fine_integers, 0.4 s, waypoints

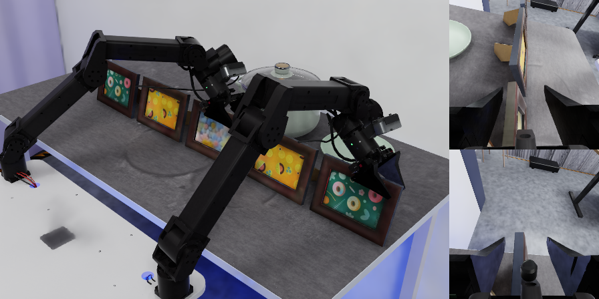R 428 -518 131, -11 -81 -57, -98 1 18, 61. L 434 -84 128, -9 -82 -57, -98 -2 18, 61. Camera -496 -897 772, 63 59 -50, 68 -73 1
42829,-51806,13092,16640,-15304,6761,6147,43351,-8432,12782,16865,-15076,6962,6144

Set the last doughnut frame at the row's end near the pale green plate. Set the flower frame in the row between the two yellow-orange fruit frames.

42190,-49663,18092,16538,-15282,6803,6246,41299,-6244,18782,16856,-15020,6984,6241
